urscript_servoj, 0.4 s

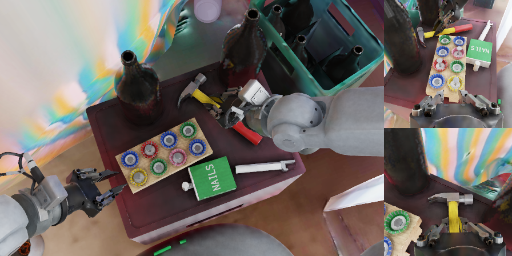R joints 46 24 -109 122 95 -14 24, 456 -184 355, 55 32 -77, 52 -86 1, 18. L joints -57 -27 111 -128 -72 21 11, 341 53 424, 17 -62 -77, -97 -25 0, 27. Camera 136 -25 1389, 25 -10 -96, -36 -93 0
servoj([0.7954, 0.4179, -1.9064, 2.1295, 1.6600, -0.2475, 0.4121]) # right
rq_move(208) # right
servoj([-0.9914, -0.4791, 1.9339, -2.2308, -1.2583, 0.3697, 0.2004]) # left
rq_move(185) # left

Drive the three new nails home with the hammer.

servoj([0.8454, 0.3862, -1.8958, 2.1572, 1.6827, -0.3018, 0.4093]) # right
rq_move(255) # right
rq_move(184) # left
